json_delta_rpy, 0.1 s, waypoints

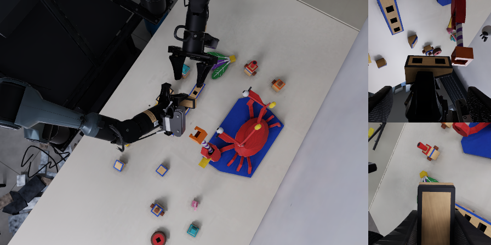R 325 -2 190, 26 81 -53, 40 -59 -70, 31. L 306 55 234, 34 -73 -59, 89 4 46, 78. Camera 453 -195 964, -12 18 -98, 84 55 0

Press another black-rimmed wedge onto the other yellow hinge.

{"right": {"rotation": {"roll": 0.3, "pitch": 0.0, "yaw": 0.2}, "grip": 0.00}, "left": {"position": {"x": 0.1, "y": -0.6, "z": 8.4}, "rotation": {"roll": -0.7, "pitch": -0.2, "yaw": -0.2}, "grip": 0.79}}
